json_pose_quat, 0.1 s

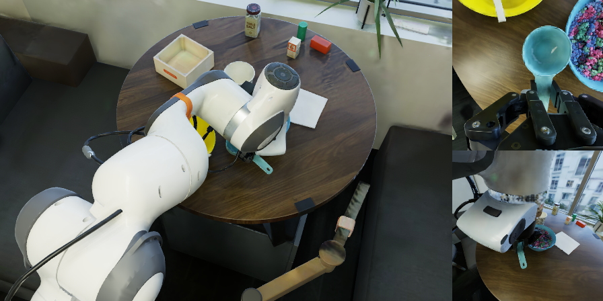R 499 -76 100, 7 16 -98, 95 -31 2, 24. Camera -111 -260 1074, 51 21 -83, 38 -92 0
{"arm": {"position": [0.499, -0.076, 0.100], "rotation": [0.042, -0.806, -0.586, -0.077], "gripper": 0.024}}

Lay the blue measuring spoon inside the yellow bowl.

{"arm": {"position": [0.501, -0.026, 0.129], "rotation": [-0.005, -0.798, -0.603, -0.001], "gripper": 0.000}}
